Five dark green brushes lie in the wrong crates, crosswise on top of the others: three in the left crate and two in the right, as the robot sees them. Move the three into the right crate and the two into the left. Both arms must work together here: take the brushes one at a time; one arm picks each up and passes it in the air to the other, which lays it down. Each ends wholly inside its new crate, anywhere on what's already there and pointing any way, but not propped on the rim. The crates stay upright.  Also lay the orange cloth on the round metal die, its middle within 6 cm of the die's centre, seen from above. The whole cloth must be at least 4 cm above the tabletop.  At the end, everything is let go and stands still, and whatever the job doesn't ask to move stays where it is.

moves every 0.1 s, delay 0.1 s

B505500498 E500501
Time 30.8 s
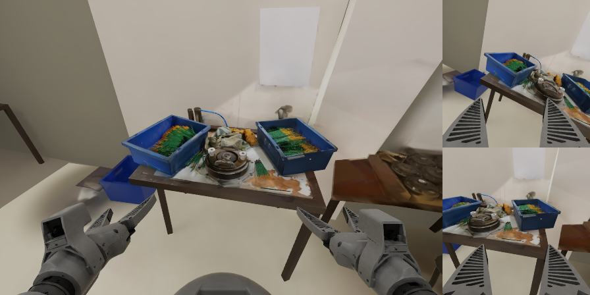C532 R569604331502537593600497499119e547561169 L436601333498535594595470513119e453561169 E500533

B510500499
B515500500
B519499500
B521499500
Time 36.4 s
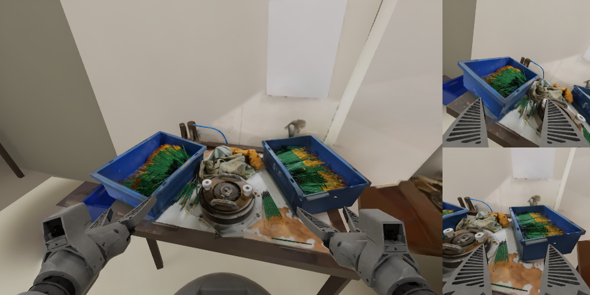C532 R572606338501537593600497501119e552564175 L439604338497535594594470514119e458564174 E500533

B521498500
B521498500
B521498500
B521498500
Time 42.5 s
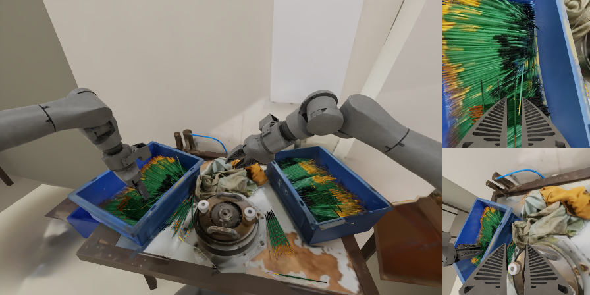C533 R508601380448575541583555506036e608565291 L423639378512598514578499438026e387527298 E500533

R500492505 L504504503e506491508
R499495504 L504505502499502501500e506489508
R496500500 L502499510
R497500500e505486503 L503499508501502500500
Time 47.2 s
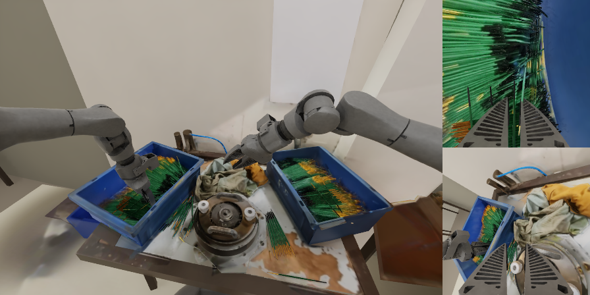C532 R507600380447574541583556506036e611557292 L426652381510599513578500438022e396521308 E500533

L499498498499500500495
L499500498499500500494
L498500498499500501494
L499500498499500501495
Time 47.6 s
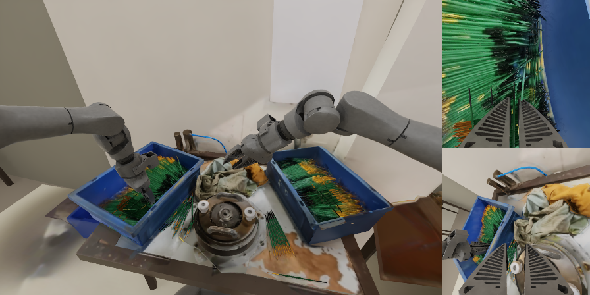C532 R506600380447574541583556506036e611557292 L427651381510599512578500438013e396521308 E500533

L498500498500500500495
L499500500500500500495
L499500500500500500495
hold
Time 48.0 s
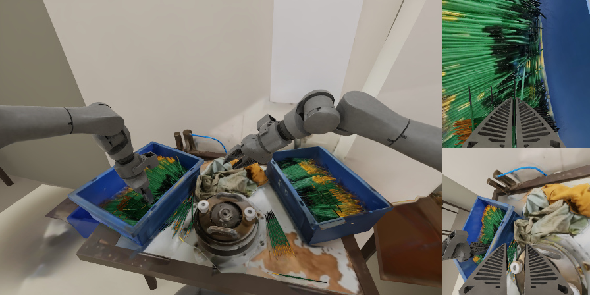C532 R506600380447574541583556506036e611557292 L426651381510599512578500438003e396520308 E500533

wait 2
L500492500500500500507
L500483500
L500473500
L501467500
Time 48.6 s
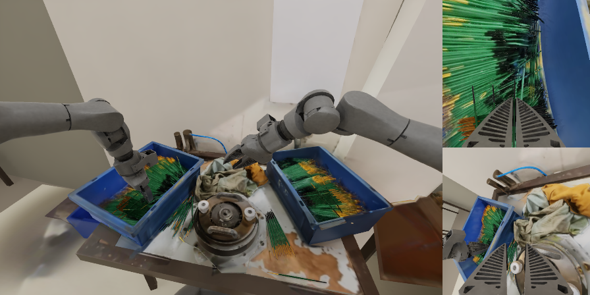C532 R506600380447574541583556506036e611557292 L426647381510599512578500437003e395519307 E500533

L501478500
L500492500
hold
hold
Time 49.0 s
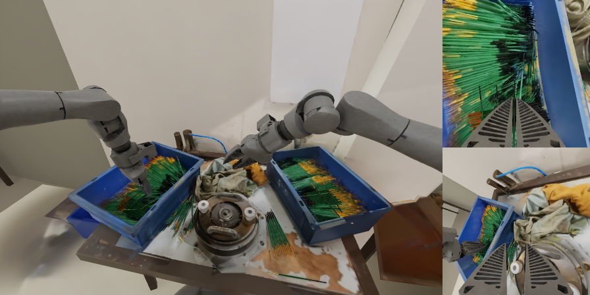C532 R506600380447574541583556506036e611557292 L426640381510599512578500438003e394515305 E500533

hold
L501488499499499499500
L502477500499498497500
L509460504500496494500
L515449505499494492500
L527451508499492490500
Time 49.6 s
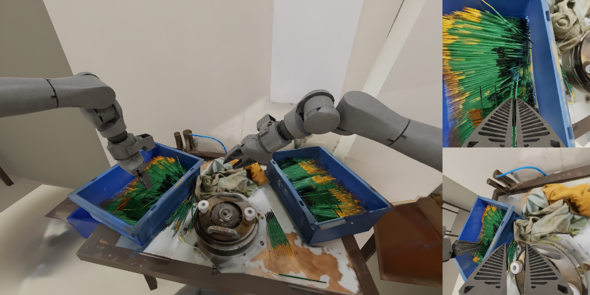C532 R506600380447574541583556506036e611557292 L429629381515598511580494441003e394511304 E500533

L537457510499492489500
L535474508499493490500e509486505
L533485508499493492500e509488506
L533482516502493492500
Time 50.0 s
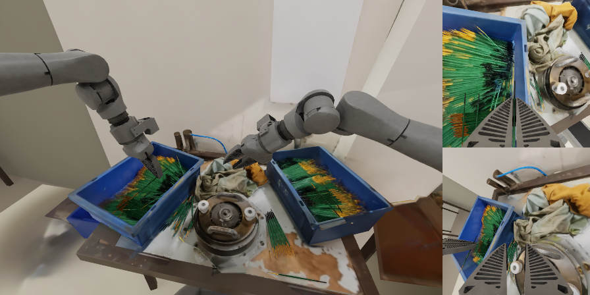C532 R506600380447574541583556506036e611557292 L443615382529595510584480450003e395506305 E500533

L522489511502497495500
L521497508501496495500
L531498509500494493500e507497506
L535499511500494493500e508497507
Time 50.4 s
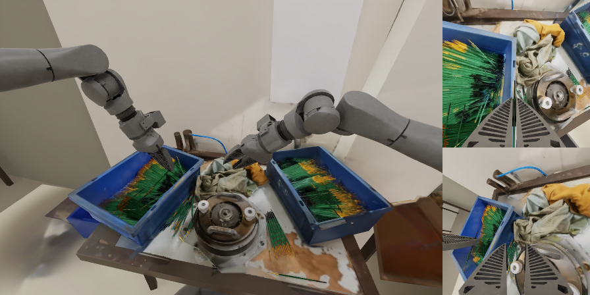C532 R506600380447574541583556506036e611558292 L454611385537592513586472456003e397505306 E500533

L522494512502496496500
L523497509502496495500
L532500509501495493500
L536501509500494493500e504504505
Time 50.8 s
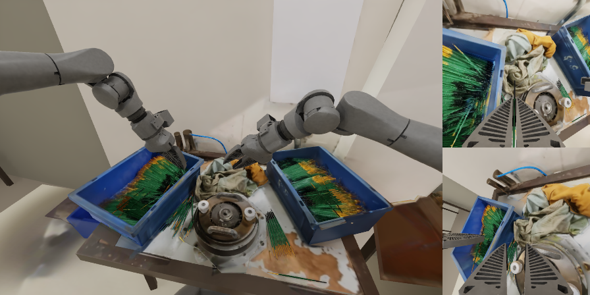C532 R506600380447574541583556506036e611558292 L466610388544588517586465462003e398505307 E500533

L523502506500496496500
L523500506501496496500
L532498507501495494500
L536499507501494493500
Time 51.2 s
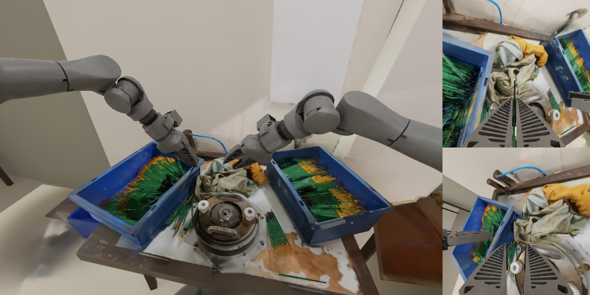C532 R506600380447574541583556506036e611558292 L477609390549585520585458468003e399507308 E500533

L523501505501496496500
L523498504501496496500
L531494504500495494500
L537493505501494494500
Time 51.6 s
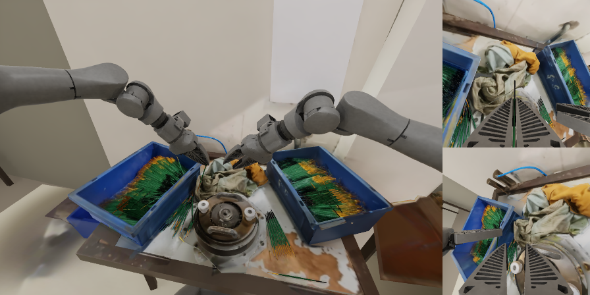C532 R506600380447574541583556506036e611558292 L489608392554580524583452473003e400508309 E500533

L524497503501496496500
L521493501500498497500
L521490501500497497500
L522489501501497497500e500506502
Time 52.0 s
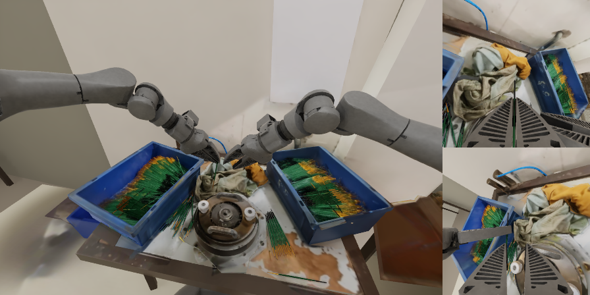C532 R506600380447574541583556506036e611558292 L499605392558577527582447477003e400510310 E500533

L518491501e500506501
L513497499499498499500
L510498499
L511492499500499499500
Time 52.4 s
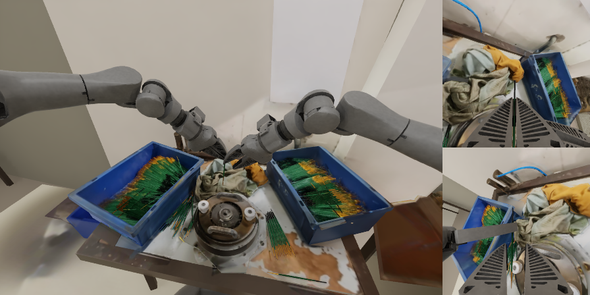C532 R506600380447574541583556506036e611558292 L505601392559576529581445479003e401511310 E500533

L514486498
L511489499
L505495501
hold
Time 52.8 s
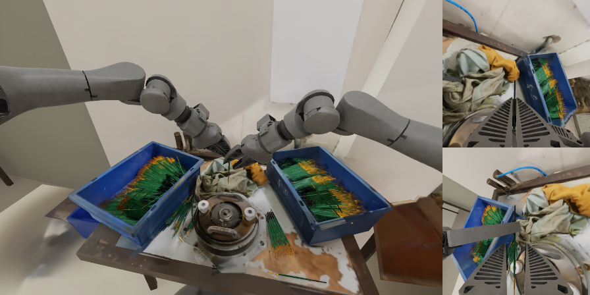C532 R506600380447574541583556506036e611557292 L509598391559575529581445479003e401510311 E500533

hold
hold
R500500500500499500464
R500500500500499500464
R500501500499499500484
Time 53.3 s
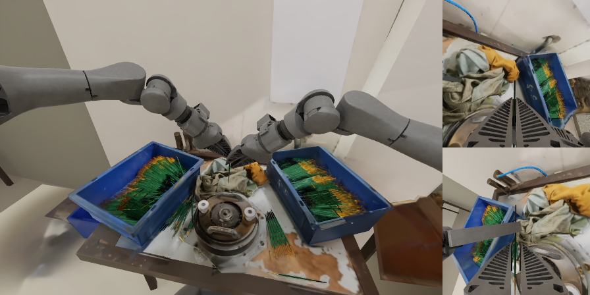C532 R506600380447574540583556506010e611557292 L509598391559575529581445479003e401510311 E500533

hold
hold
hold
L499500500501500500521
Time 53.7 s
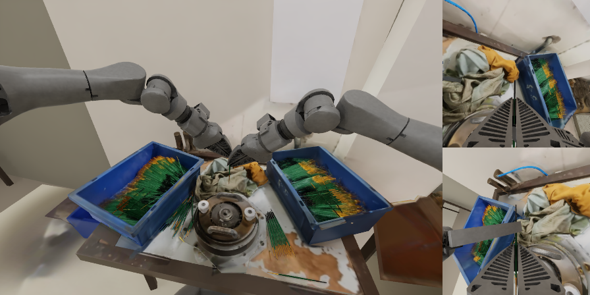C532 R506600380446574540583556507004e611557292 L510598391559575529581445480003e401509311 E500533

L498499499501500500521
R509500499500500498497 L495495497500500500514
R518500498499499497497e510484497 L492491496
R528500497499498495497e513478496 L494492496
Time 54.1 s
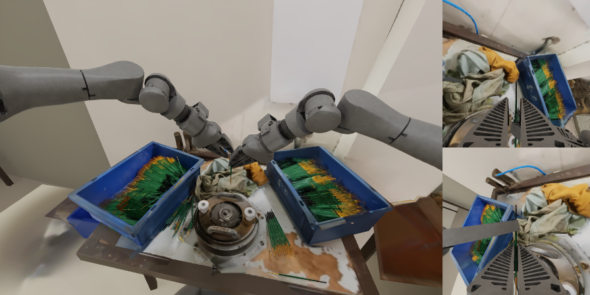C532 R508601379448576539584554506004e612556292 L508596391559575530581445480023e400509310 E500533

R536496501500498494497 L496496496
R529496502499499495497 L498499496
R530500499498499495497 L498499497
R534502498498498494497 L498499497
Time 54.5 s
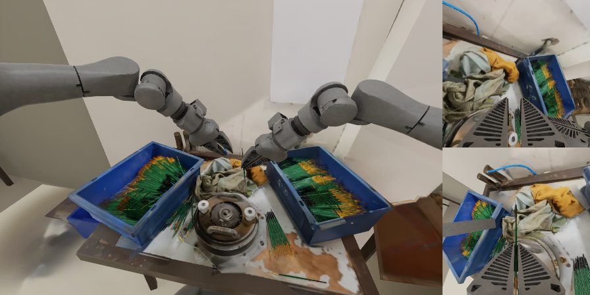C532 R520601378452580535587548508004e616550291 L507594391559575530581445480023e399508309 E500533

R538503498498498493497e509482496 L498499497
R537502498498498493497e508482496 L498499497
R537495502500498493497 L499498496
R537499500499499493497 L498498496
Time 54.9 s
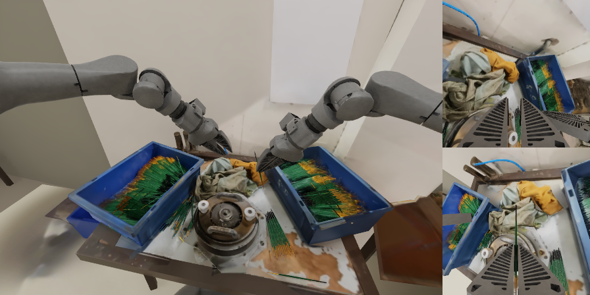C532 R535603376459586531591540509004e618545289 L506593391559575530581445480023e399508308 E500533

R537504497498499493497 L499499496
R538505498498498493497 L500501497
R537505498498498494497e505486497 L500501497
R537506498498499493497e505485497 L501502498
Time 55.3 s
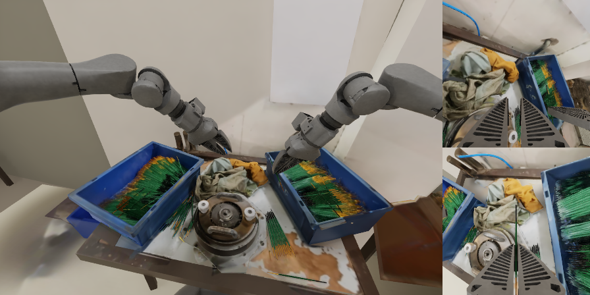C532 R549606374467591526594531510004e620542288 L506593390559575530581445480023e398508308 E500533

R538500503500499492497 L502503498
R538504502499499492497 L502503499
R538510499498499493497 L502504500500500499505
R537512499498498493497 L502504500500500499505
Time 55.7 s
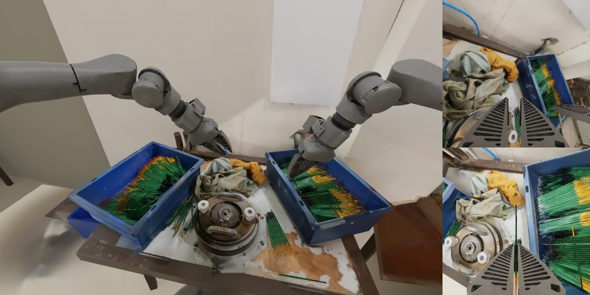C532 R564608373476594523597522511004e621538288 L506593390559575530581444479024e398508308 E500533

R535513498498498492497e502490499 L502504501
R532516498498499492497e502490499 L502503501
R531510504500499493497 L502503501
R531515501499499493497 L502503501
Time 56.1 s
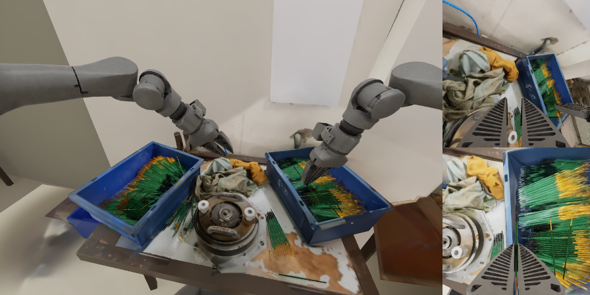C532 R578615371486597519598512513004e621536288 L507594390560575530580444480027e399508308 E500533

R527524497498499494497 L502503501
R523530497498499494497 L502504502
R515523498498499496497e500497501 L502503502
R507520499499499497497e500495501 L502503501
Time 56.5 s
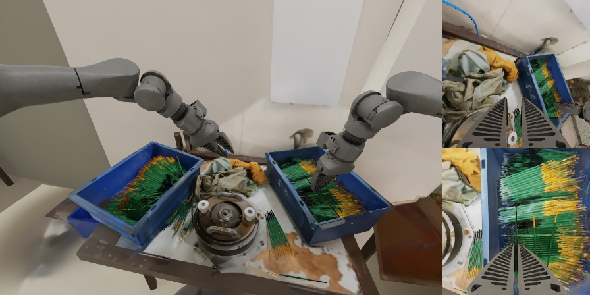C532 R588625369494599515599504514004e620538288 L507595390560574530580444479027e399509309 E500533

R506514508502500497497 L502504501
R502515505 L502505501
R500515501 L502504501
R500508501500500499514 L502504501
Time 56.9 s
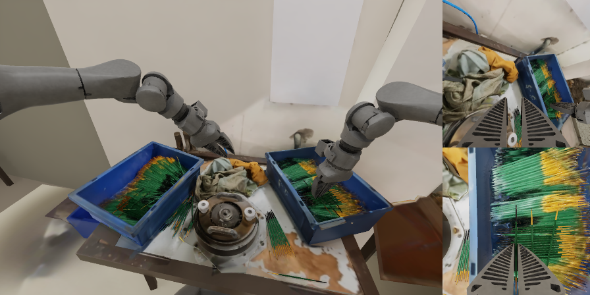C532 R590631369497599515599501514004e620538288 L508595390560574530580444479027e399509309 E500533

R500502501500500499513 L502505501
R500496502500500500511e501491501 L502505501501500500505
R500491502e501488501 L502504501501500500505
R504480509 L502504500
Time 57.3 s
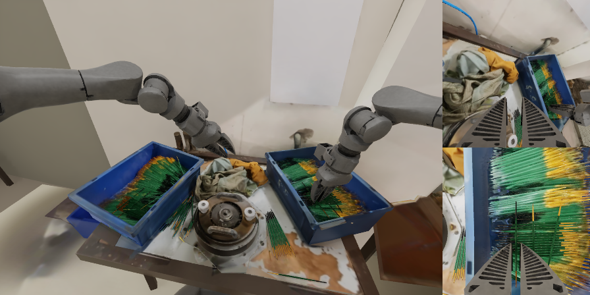C532 R591633368498599514599500515015e620537289 L509596391560574531580444479030e400510310 E500533

R507480506 L502504500
R506487501 L501504500
R507494502500501501512 L501503500
R509497503500501500512 L501503500
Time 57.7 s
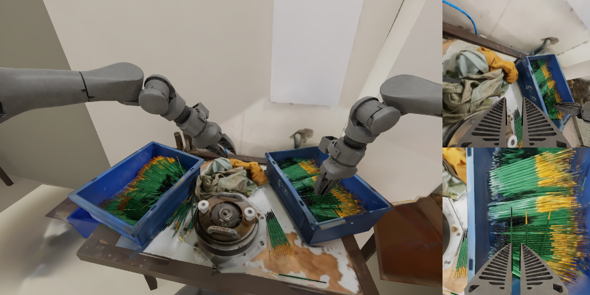C532 R593627369498599515599500514017e621534289 L509597391560574531580444479031e400510310 E500533

R511498503501500500507e502492498 L501503501
R508498503e502491498 L500503501
R507494507
R506496507
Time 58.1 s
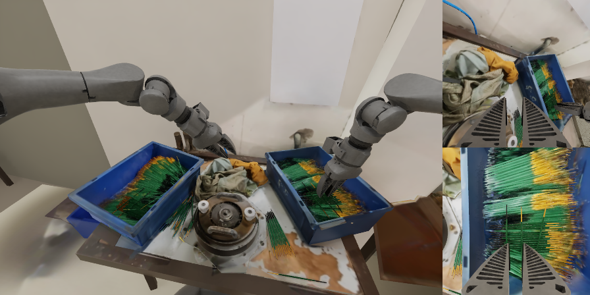C532 R596627369497599514599501515026e621532288 L510597391560574531580444479031e400510310 E500533

R508500503
R507500502
R506499502
R504499502e501493500
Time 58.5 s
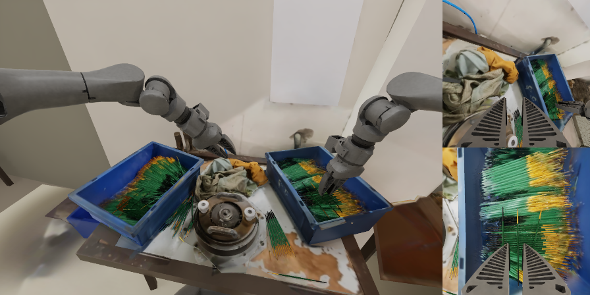C532 R599627370497599515599501514026e621532288 L509597391560574531580444479031e400510310 E500533

R502500501e501493500
R500495508
R499497506
R500499503
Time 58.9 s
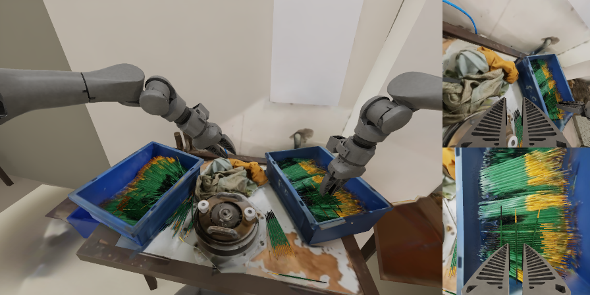C532 R599627369497599515599501514026e621530287 L509597391560574531580444479031e400510310 E500533

R500499503
R500500502
hold
hold
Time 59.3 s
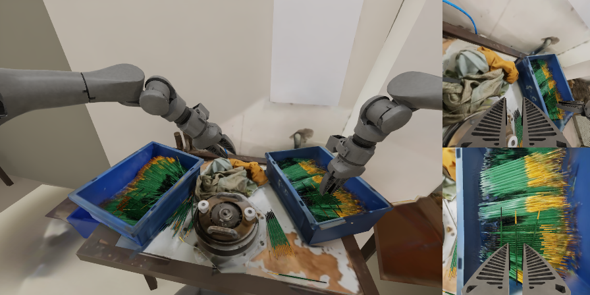C532 R599627370497599515599501514026e621530288 L509597391560574531580444479031e400510310 E500533

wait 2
R500508503500499499495
R500515506500498499495
R499518504500498500495
R499516503
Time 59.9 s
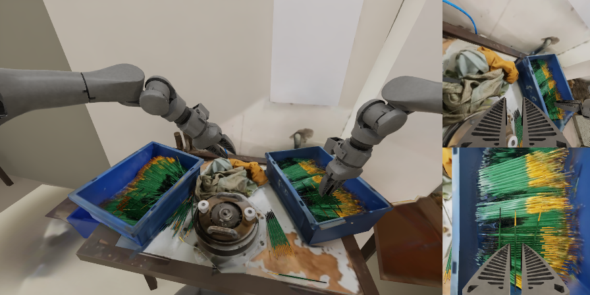C532 R600630371498599515599499516020e621531288 L509597391560574531580444479031e400510310 E500533

R499511502
R499508501
R500504501500500500481e500494501
R500501501500500500481e500493501
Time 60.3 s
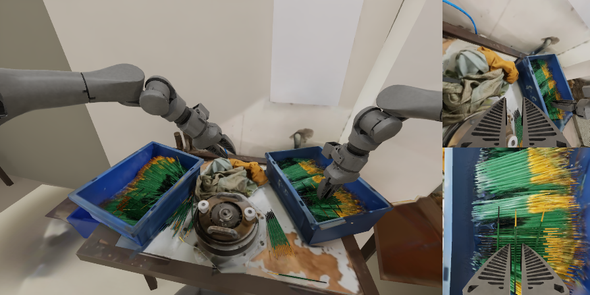C532 R599635371498599515599500517012e621533289 L509597391560574531580444479031e400510310 E500533

R500496504
R500498503
hold
hold
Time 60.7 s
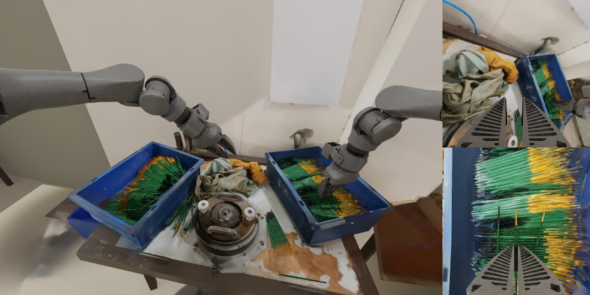C532 R599635372498599515599500517003e621531289 L509597391560574531580444479031e400510310 E500533

R500491500
R500482500
R499473498
R499467499
R499477501
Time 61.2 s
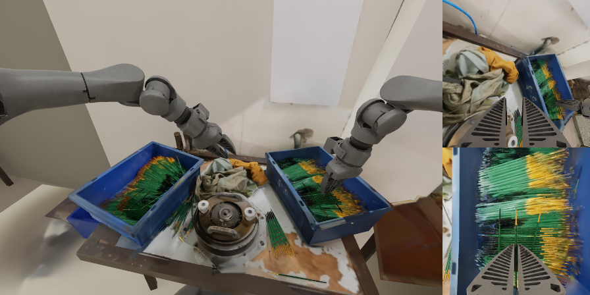C532 R600628372498599515599499517003e621529289 L509597391560574531580444479031e400510310 E500533

R499491501
R498498499
R498499499
R498499499
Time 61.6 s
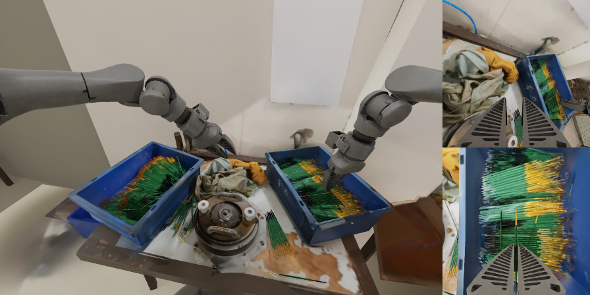C532 R600624372498599516599499517003e621527289 L509597391560574531580444479031e400510310 E500533

R498499498
R498499499
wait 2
R495489500501501503498
R491479501501501506497
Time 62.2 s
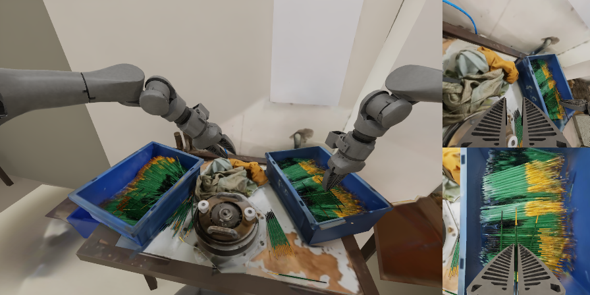C532 R599623372497599516599500516003e621527289 L509597391560574531580444479031e400510310 E500533

R482478503502501508498
R473482504503502509498
R468483504504502509498
R467487506504502508497e504493493
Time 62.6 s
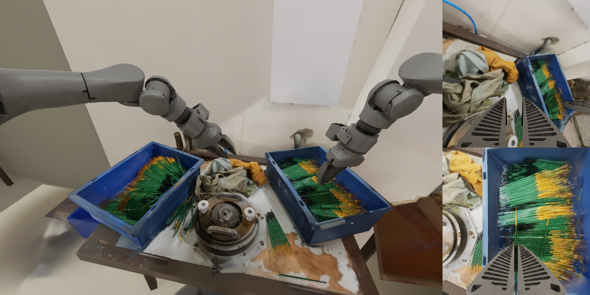C532 R590615372486597518598511515003e622525287 L509597391560574531580444479031e400510310 E500533

R466492507503502508498e502494496
R464491508503502508498
R477496505502501505498
R479501503502502504498
